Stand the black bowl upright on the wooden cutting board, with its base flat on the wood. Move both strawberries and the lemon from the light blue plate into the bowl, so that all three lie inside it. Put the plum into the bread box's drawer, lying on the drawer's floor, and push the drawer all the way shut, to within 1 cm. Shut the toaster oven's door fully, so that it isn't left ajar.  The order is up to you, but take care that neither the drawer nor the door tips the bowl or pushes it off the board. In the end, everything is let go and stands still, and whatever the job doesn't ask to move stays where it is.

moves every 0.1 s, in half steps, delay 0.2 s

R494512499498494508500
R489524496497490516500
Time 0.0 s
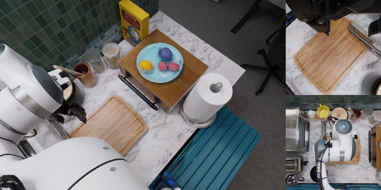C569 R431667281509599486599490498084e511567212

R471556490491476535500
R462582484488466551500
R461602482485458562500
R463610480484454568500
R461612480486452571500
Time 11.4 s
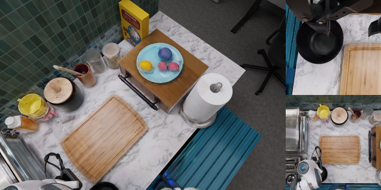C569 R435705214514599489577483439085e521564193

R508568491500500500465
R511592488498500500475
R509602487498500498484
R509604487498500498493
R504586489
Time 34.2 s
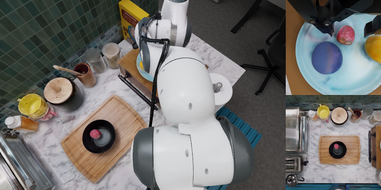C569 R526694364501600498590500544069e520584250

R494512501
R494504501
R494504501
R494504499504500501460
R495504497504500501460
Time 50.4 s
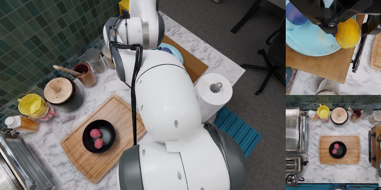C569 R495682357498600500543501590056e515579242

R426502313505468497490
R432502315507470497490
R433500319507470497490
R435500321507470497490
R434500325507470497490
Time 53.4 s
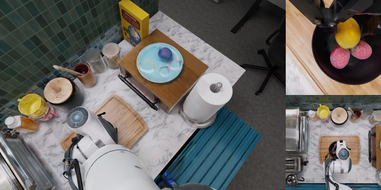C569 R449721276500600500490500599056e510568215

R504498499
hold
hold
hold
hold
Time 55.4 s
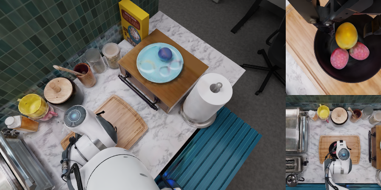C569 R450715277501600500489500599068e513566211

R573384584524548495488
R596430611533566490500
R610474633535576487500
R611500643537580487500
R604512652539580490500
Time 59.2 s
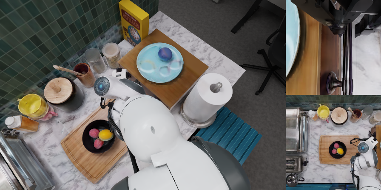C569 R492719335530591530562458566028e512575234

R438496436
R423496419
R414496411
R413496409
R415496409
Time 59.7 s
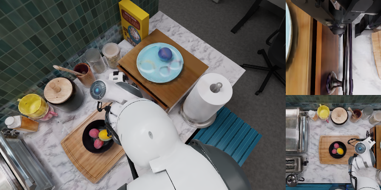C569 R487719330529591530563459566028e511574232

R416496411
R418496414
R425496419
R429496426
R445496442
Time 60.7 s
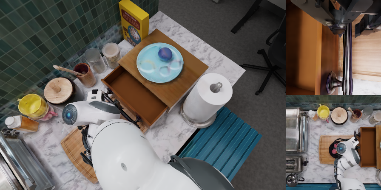C569 R468719310528591530563459566031e508571225

R512498502501500496510
R510500500
R511500498
R511500498
R509500496
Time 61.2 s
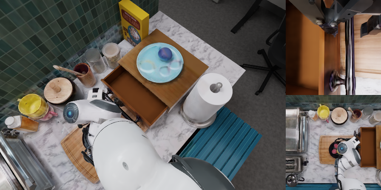C569 R468718311527591530564459565054e508571225

R507500495
R507500495
R507500495
R507500495
R505500497
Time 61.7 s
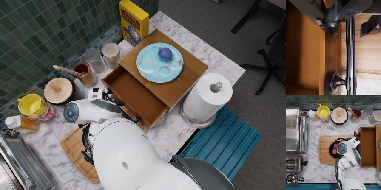C569 R468718311528591530564459565054e508571225

hold
hold
hold
hold
R495482495
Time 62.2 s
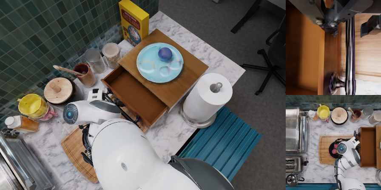C569 R469719311529591530562458566054e508571224

R490466490
R475422474
R461384459
R466360465498500502531
R478350477497500504531
R520372522492502509529
R555400560487506514520
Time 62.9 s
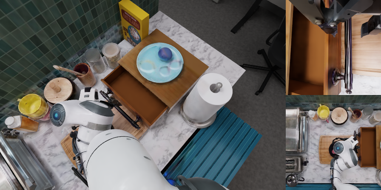C569 R465704308530590531562456565060e511568217

R585434595482508517511
R602456619482508517500
R606468630482508517500
R597472634482508519500
R590474639482506519500
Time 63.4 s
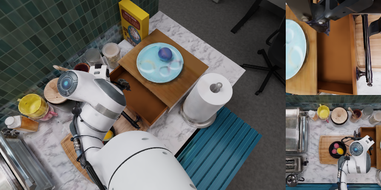C569 R479686319525594525568465564085e519565211

R587476642482506519500
R586476646484506517500
R587478651484506517500
R587482653484506517500
R588488657484506519500
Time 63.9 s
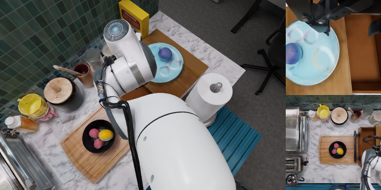C569 R500678341516597515575478563085e520568221

R591502662484506519500
R592514666484506519500
R582528658486504518500
R571538649486504518500
R548540622491502514500
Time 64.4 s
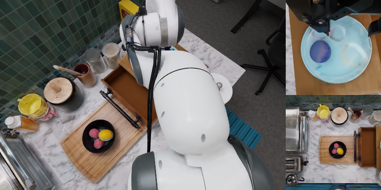C569 R521674364508600505580490560085e520578241

R529536600493500513500
R508528571498498510500
R494518550500496510500
R487510534500496508500
R487508524500498510500
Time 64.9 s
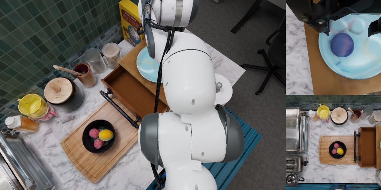C569 R531678379504600499582497558085e523594260

R490508520500498510500
R490512518500498510500
R495514515500498508500
R498512512
R499506506
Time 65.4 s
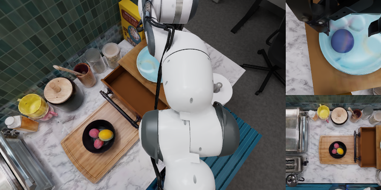C569 R530678381502600499581499559085e524597262

hold
R496496499
R496494497
R499496496
R501500494
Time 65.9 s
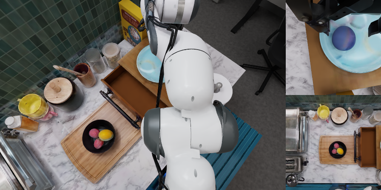C569 R530680383500600500581501559085e525599264

R501500494
R501500494
R501500494
R501500494
R501500494
R501516494
R501530494
R501550496
R500564502
R499572506
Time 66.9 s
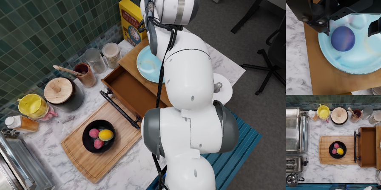C569 R530682382500600498581501559085e525599264

R498576508
R498568510
R498562512
R497546514
R497532516
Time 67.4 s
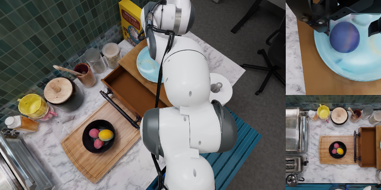C569 R530694380500600497581502559085e524600264

R496518518506500499500
R496510518506500499500
R496508518506500499500
R496508518
R497508516
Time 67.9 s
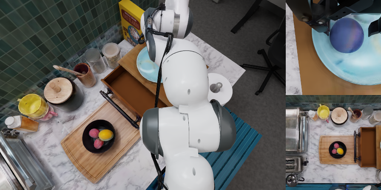C569 R530698380500600497581501559085e524600264

R497506516
R498506512504500499460
R498506508502500500460
R499504506502500500460
R502498502500500500460
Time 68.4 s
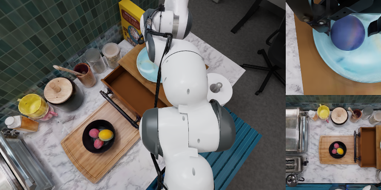C569 R530698382500600499581500559080e524600264

R502498500500500500460
R502498500500500500460
R502478500
R502460500
R492422490500504500490
R482390476498506500490
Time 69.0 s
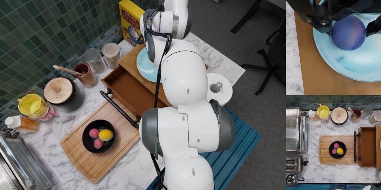C569 R530698382500600500581500559077e524600264

R458396444496534499490
R437412420496560499490
R418446391496578499490
R407474369494588499490
R404490360496592499490
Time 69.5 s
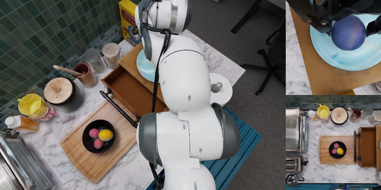C569 R523684379499600502590500544077e522593259

R407496356496594499490
R411496355498594498490
R415492356498594498490
R417490358501594496490
R416490362501594496490
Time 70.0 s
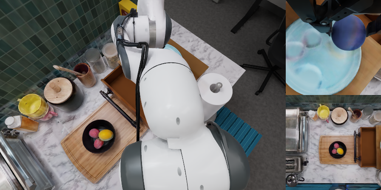C569 R501683359499600499599501489077e515580243

R429506379501588496490
R442520394501582496490
R469560424501556496490
R488594449501532496490
R506622473501516496490
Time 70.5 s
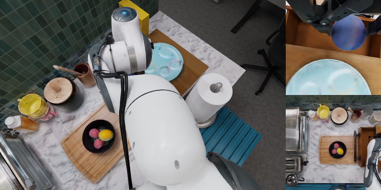C569 R483686338498600499579501438077e514572229

R511636486501508496490
R509632498501504496490
R502622502
R497596505
R494572507
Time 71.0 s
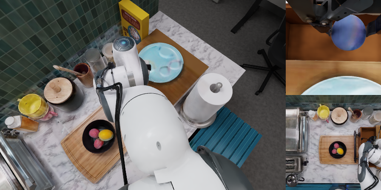C569 R483708332500600500573500431077e511573232

R494552509
R494540509
R494532507
R494528507
R496518507
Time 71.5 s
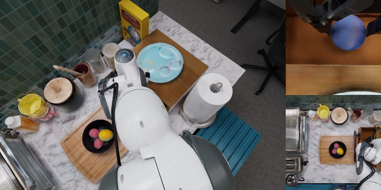C569 R483722332501600500572499430077e507578238

R497510505
R497504505
R497500505
R497498505
R497498505
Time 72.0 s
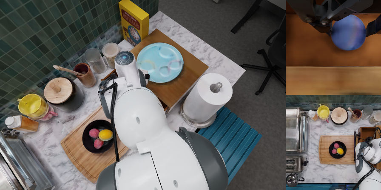C569 R483725332502600500572499430077e506579240

R497498505
R498498508
R499498506
R497498505
hold
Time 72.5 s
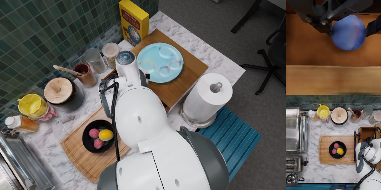C569 R483725332500600500572500431077e507579240

hold
hold
R503502496
R503502496
R503500496
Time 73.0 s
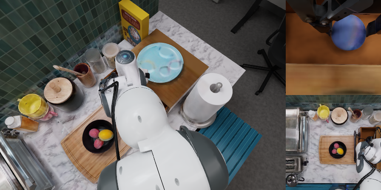C569 R482725333500600500572500431077e507579240

hold
hold
hold
R502498498500502500514
R500498498500502500508
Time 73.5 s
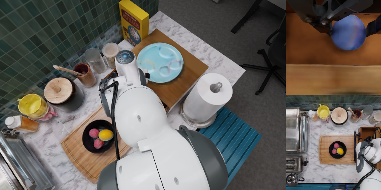C569 R483725333500600500572500431077e506580240

R500498498500502500508
R500496498
R500478498
R500458500
R500410498
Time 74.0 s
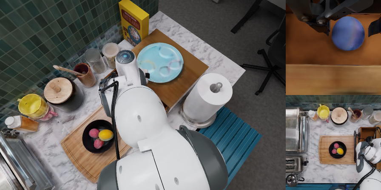C569 R483725333500600499572499431085e507579240

R500366498
R495344487
R491340476
R461380441
R435422411
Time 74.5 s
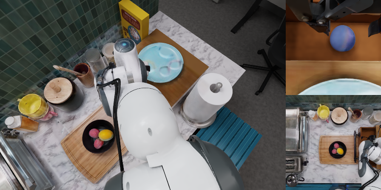C569 R481709334499600498572500430085e510575234

R408466383
R391494363503498495500
R397518365503498495500
R409530377505500495500
R442568415507500497500
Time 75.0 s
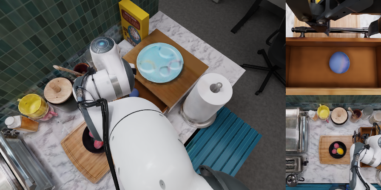C569 R465695318499600497572499431085e513569222

R468604448508500500500
R496624481508502500500
R510634500506502499500
R525608528
R539578549
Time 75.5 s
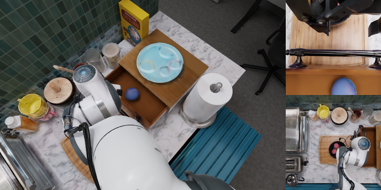C569 R455708304500600498573498431085e510569220

R553542570
R561516582
R562502588505498503500
R565500591506498501500
R567502591
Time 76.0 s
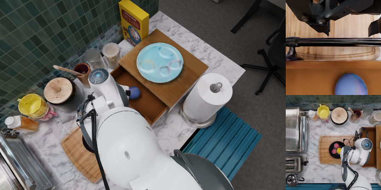C569 R464720310501600497572498430085e506573228

R567504589
R568504587
R568506587
R563506582
R558506575
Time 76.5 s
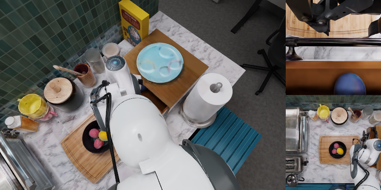C569 R476720324500600499572499430085e508575233

R543506560
R529506547
R516506532
R509506524
R509506524
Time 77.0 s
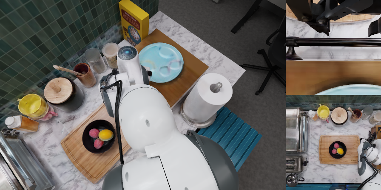C569 R484720333500600499572499430085e509577238

R510506522
R503504515
R496504507
R496502507
R498502508
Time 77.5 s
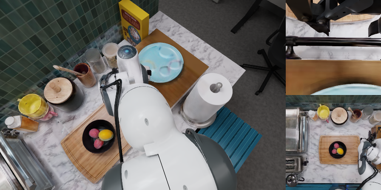C569 R484720333500600498572499431085e509578239

R498502508
R498502508
R498502508
R498502508
R498502508
R498502508
R499502506
hold
R504500501
R506500499
R506500499
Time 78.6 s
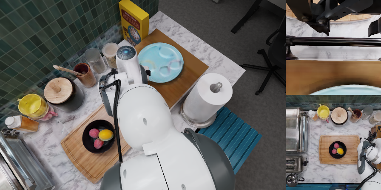C569 R483720334500600500572500431085e508578239

R506500499
R498486491
R491472482
R483426474
R476380467
R482336468
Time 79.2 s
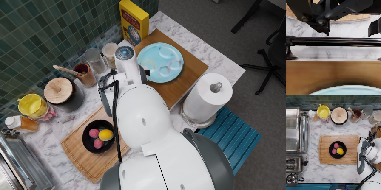C569 R483720334501600500572500431085e508578238

R491310465493500503500
R499316467493500503500
R503336468491500502500
R501382465491500502500
R497422467490500500500
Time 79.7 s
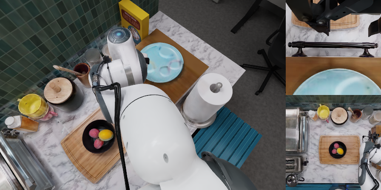C569 R482693336501600504572502431085e514571228

R493462466490498500500
R491484465490498500500
R488494467490498500500
R488496467490498500500
R488496467492498500500
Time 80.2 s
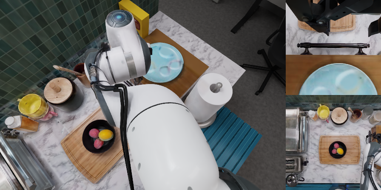C569 R483680336500600504572502430085e517569223

R488496467492498500500
R487494473494498501500
R490492480
R491492486
R495494493
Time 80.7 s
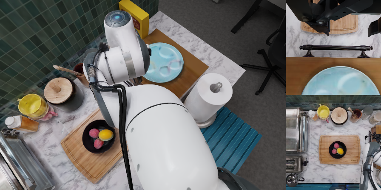C569 R483681333501600501572500431085e517569223

R497496495
hold
hold
R498504498
R498504498
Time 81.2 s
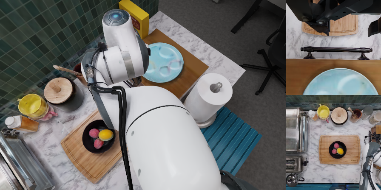C569 R482679332501600500572500431085e517568222

R498504498
R500504500
hold
hold
hold
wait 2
